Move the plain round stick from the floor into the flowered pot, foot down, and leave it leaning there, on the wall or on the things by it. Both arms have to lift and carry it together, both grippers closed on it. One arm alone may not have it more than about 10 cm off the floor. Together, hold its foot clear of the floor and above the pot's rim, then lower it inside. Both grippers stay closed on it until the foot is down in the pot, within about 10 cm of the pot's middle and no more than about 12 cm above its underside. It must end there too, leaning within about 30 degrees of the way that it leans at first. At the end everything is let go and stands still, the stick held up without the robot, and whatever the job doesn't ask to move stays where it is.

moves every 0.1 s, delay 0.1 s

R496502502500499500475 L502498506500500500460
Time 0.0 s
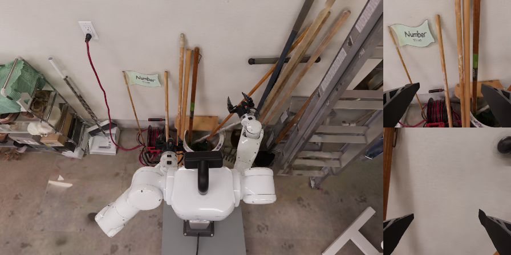C563 R564785452474511596596494527087e554779316 L469787388497544590598517495088e415760279

R493503503499498501475 L505495512501500500460
R483506506499496502486 L510489527503499500468
R475509508498495503500 L515485538504499499488
R466512507498494504500 L519479549505499499500
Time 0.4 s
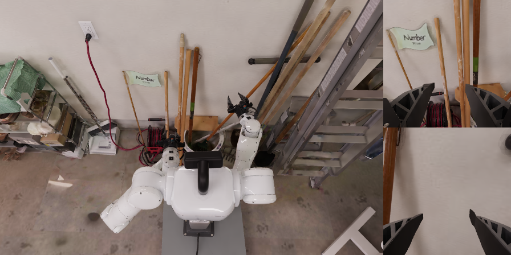C563 R559787454470512595595497531063e553778318 L473784398496542591599517497043e421766286

R460513506498493505500 L521478554505499499500
R456514503497492506500 L522476558505499499500
R455513501497492505500 L521477558505499500500
R454513498497492505500 L521476558506499500500
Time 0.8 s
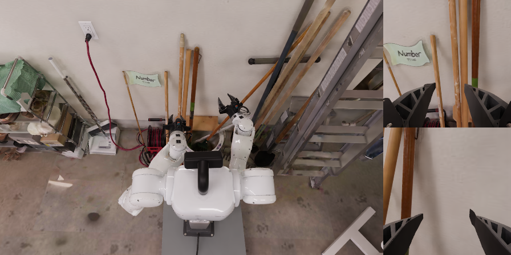C563 R543793455460513591592504540063e550777320 L481776420495536593599516499043e434774304

R452513496497491505500 L520478557506499499500
R451513494497491506500 L520478557506499499500
R450513493497491506500 L519479558506499500500
R447514492497490506500 L519479559506499500500
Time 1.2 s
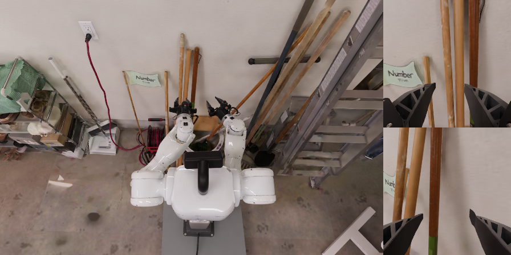C563 R524798452449514585586513550063e546777321 L489768443494529596599515501043e445773324

R446513492497489507500e498498505 L517481559506498500500
R449511495496489507500e501497510 L515484555506498500500
R454512497496489505500 L513487551506498500500
R464507502497492505500 L508492542505499501500
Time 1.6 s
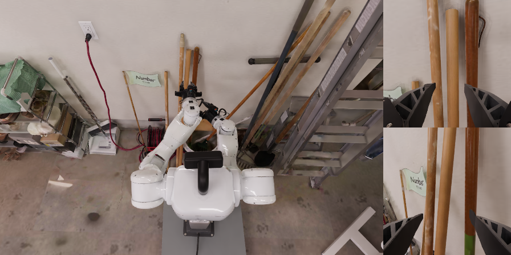C563 R504803449435513575575524561063e545775325 L495761466492520598599514505043e454766340

R470505505498494504500 L505495534504499501500
R479502506499496502500 L501498523
R487501506 L501499514
R494499504 L499500507
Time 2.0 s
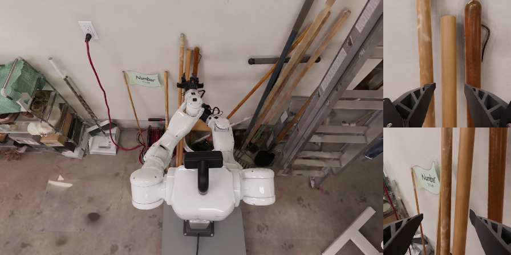C563 R496805451431512571571527565063e544773330 L496761476491517598599515507043e459761347

R497499501e504500502 L500499502
R498499500e505501500
hold
hold
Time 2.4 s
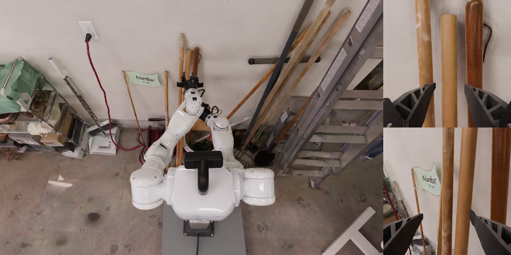C563 R494804451431512571571528565063e545772331 L495761476491517598599515507043e459760348

hold
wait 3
L500500503
L500500506
L499502507
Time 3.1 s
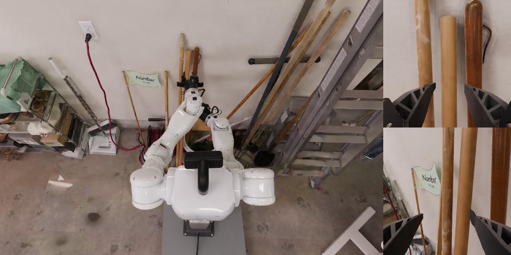C563 R495805451431512571571528565063e545772331 L496760477491516598599515506043e459759349

L499502507
L499503507
L499502507
L498502507
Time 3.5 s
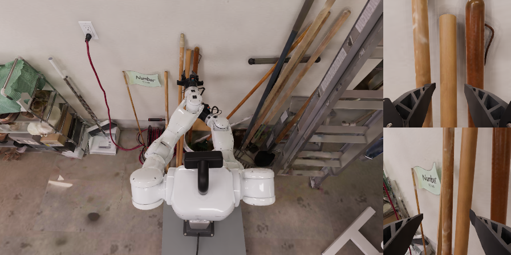C563 R495805451431512571571528565063e545772331 L496761480491516598599515506043e460758351

L498502507
L499502507
L499502507
L498502507
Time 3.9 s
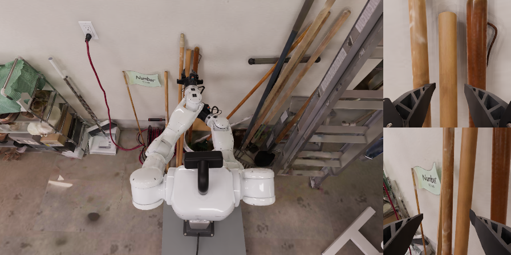C563 R495805451431512571571528565063e545772331 L495761483491516598599515506043e461756352

L498503507
L498503506
L499502506
L498502507
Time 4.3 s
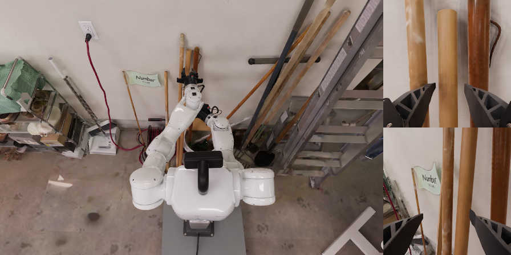C563 R495805451431512571571528565063e545772331 L495762485491516598599515506043e463754354

L498502507
L498502507
L499502507
L498502507
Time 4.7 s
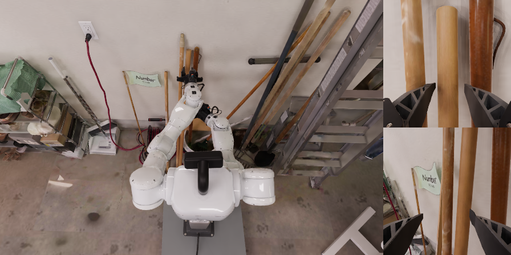C563 R495805451431512571571528565063e545772331 L495762488491516598599515506043e464752355

L498503507
L498502507
L498502507
L498502506
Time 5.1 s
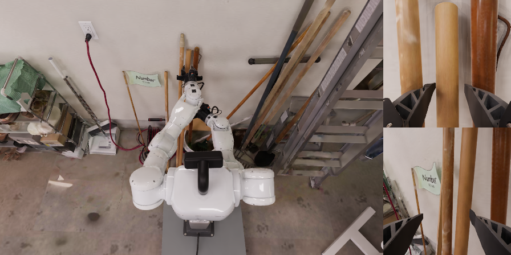C563 R495805451431512571571528565063e545772331 L495762490491516598599515506043e466749357

L498503506499500499490
L499502506499500499490
L498502507500500500495
L499502507
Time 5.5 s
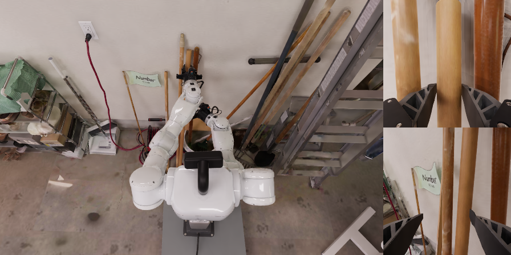C563 R495805451431512571571528565063e545772331 L495763493492516598599514506034e467747359

L498503506
L499502506
L498503507
L498503507
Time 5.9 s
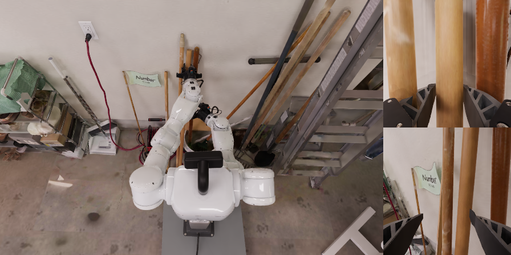C563 R495805451431512571571528565063e545772331 L494763496492516598599514506034e469744360

L498502504
L499502501
L499502500
L499502500
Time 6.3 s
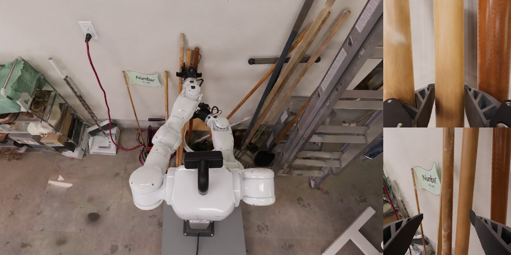C563 R495805451431512571571528565063e545772331 L494764496492516598599515506034e471741361

hold
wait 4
L500500500500500500466
L500500500500500500466
L499500500500500500473
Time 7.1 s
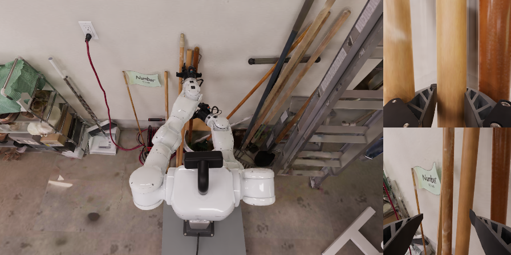C563 R495805451431512571571528565063e545772331 L494764496492516598599514506026e471741361

L499500500500500500475
L499500500500500500475
L500500500500500500475
R500500501 L501499496
R499501501 L503498492
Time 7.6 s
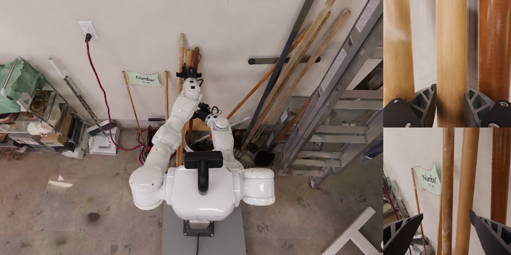C563 R495805451431512571571528565063e545772332 L494764496492517598599514506026e470743360

R496502506 L506495482502500500490
R494503511 L509492474503500501490
R491504518 L513490465504500501490
R489505522 L516489459505501501490
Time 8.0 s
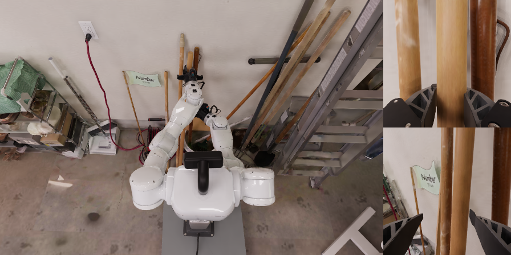C563 R492807455431512571571527565063e545769336 L496760487490513599599515508026e465752355

R493503515 L515491462505501501490
R497499507 L512493468504501501490
R500500502 L508497478
L505499486
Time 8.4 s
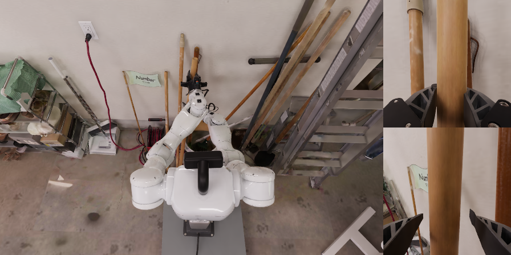C563 R490807459430512571571527565063e545765343 L501757474491507599598516508026e462760348

L502501494
L501502498
L500502499
L500502499
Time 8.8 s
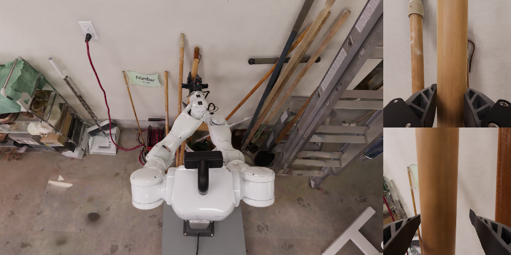C563 R490807459431512571571528565063e545765343 L502756473491507599598516508026e461761347

L500502499
L500502499
L500502499
L500502500
L500502500
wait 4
R497498497500500500485
R494497494500500500485
R493498494500500500460
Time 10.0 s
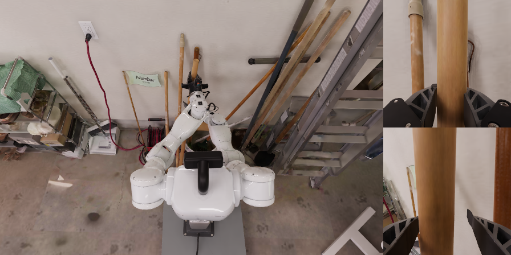C563 R490807458431512571571527564049e545766342 L502756472491507599598516508026e461761347

R495500497500499500460
R498501500499500500464
R499501500499500500465
R500501500499500500465
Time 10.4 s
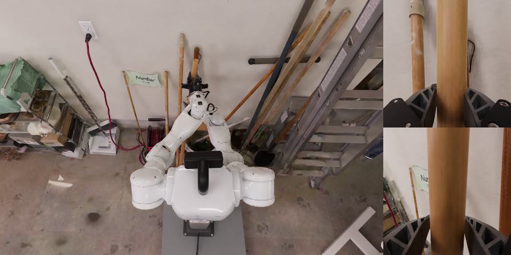C563 R489806457430512571571528565035e544767340 L502756473491507599598516508026e461761347

hold
R500495500 L501496500
R500489500 L501490500
R499473500 L500474500
R499457502 L499458501
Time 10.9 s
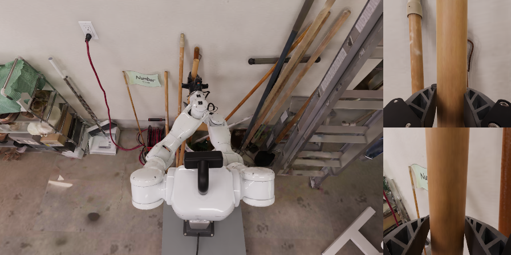C563 R489804457430515570571529564036e543768338 L502754472491509599598517507026e461760348

R500440503503501501490 L500440502
R500432503 L500432501
R501425504503500500490e503502497 L501425502503500499490
R503424503503500500490e506500504 L502424502503500499490
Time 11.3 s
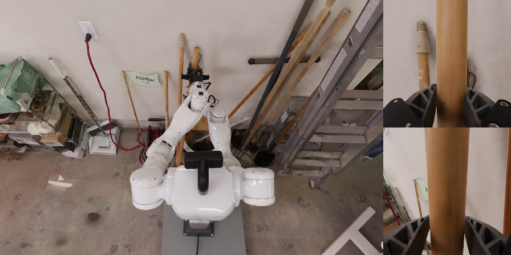C563 R489781457431515570571530564036e541769335 L503731473491509599598518507026e463754353

R505423504504500500490 L504423503
R505422505504500500490 L504422504
R504423505503501500490 L503423504
R504423505503501500490 L502423503502501498490
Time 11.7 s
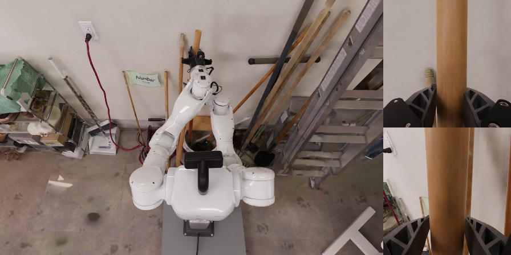C563 R491754459431515571572529564036e542766340 L505704474492509599598517507026e468741361

R504424506503502498490e503481525 L501423503503502496490
R505424508504504497490e504478528 L501422503503503495490
R512428513505506494490 L504425506504505493490e499448514
R518432518505508492490 L508428509505508492490e496446511
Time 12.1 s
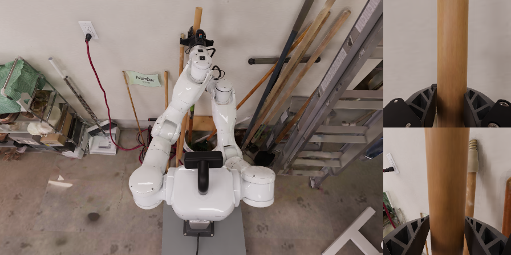C563 R495728463436517575577524560036e543759349 L506676477497508600599511502026e471724367

R528455525505507493490 L519452516505508493490
R536478530505506494490 L527475523504507493490
R536498527503504496490 L530496522502505495490
R528500520502502498490 L525500518501502498490
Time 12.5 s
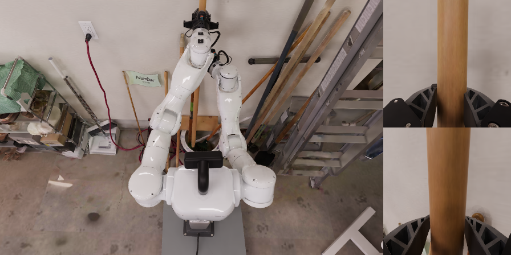C563 R508718474445518582584513553035e548750358 L515665485508502600600502492026e474710369

R518500513 L518500511
R510498508 L511498506
R505496503 L506496502
R502495501 L503495499
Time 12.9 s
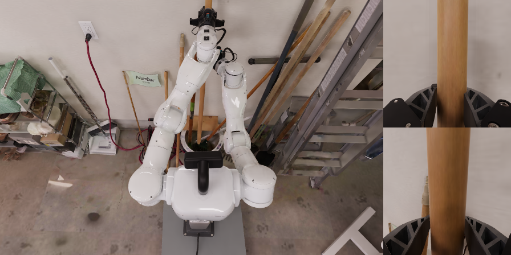C563 R513720478446518582584513553035e551748360 L520667489508503600600502492026e478704368

R500494500 L502494498
R500495500 L502494498
R500495500 L502494498
R500495500 L502495498
R500496499 L501496499
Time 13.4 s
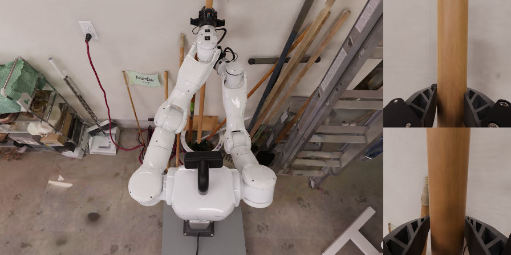C563 R513719479446518582584513553035e552748360 L520667489508502600600502492026e478704368

R500497499 L501497499
R500497499 L501497499
hold
hold
